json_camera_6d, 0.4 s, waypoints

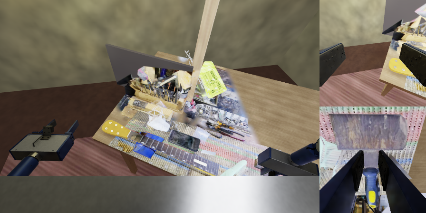R 469 295 670, 0 61 80, 91 33 -25, 21. L -396 73 635, 0 -50 86, 100 3 1, 86. Base. Camera 761, 0 -61 -79
{"right": {"position": [0.469, 0.295, 0.670], "rotation": [0.410, -0.726, 0.552, 0.912, 0.327, -0.248], "gripper": 0.021}, "left": {"position": [-0.396, 0.073, 0.635], "rotation": [0.029, -0.864, -0.503, 1.000, 0.026, 0.012], "gripper": 0.086}, "base": [0.000, 0.000, 0.000]}

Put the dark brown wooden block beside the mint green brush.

{"right": {"position": [0.471, 0.313, 0.693], "rotation": [0.411, -0.724, 0.554, 0.911, 0.327, -0.249], "gripper": 0.000}, "left": {"position": [-0.396, 0.073, 0.635], "rotation": [0.028, -0.864, -0.502, 1.000, 0.026, 0.012], "gripper": 0.086}, "base": [0.000, 0.000, 0.000]}
